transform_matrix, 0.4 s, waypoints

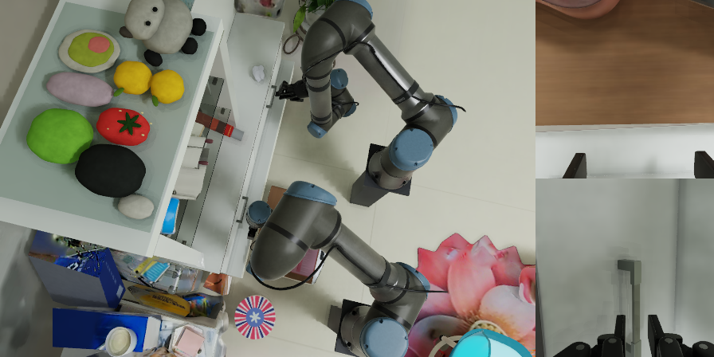R 459 -565 213, 71 0 -71, -71 0 -71, 22. L 435 -15 145, 6 0 -100, 3 100 0, 87. Camera 331 201 1658, 6 -26 -96, -97 -23 0
right matrix: 0.001 -0.707 0.707 0.459 -1.000 -0.001 -0.001 -0.565 0.001 -0.707 -0.707 0.213; gripper: 0.022
left matrix: -0.997 0.032 0.065 0.435 0.032 0.999 -0.003 -0.015 -0.065 -0.001 -0.998 0.145; gripper: 0.087

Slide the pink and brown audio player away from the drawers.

right matrix: 0.000 -0.707 0.707 0.459 -1.000 -0.002 -0.002 -0.565 0.003 -0.707 -0.707 0.213
left matrix: -0.998 0.032 0.063 0.436 0.032 0.999 -0.003 -0.015 -0.063 -0.001 -0.998 0.133
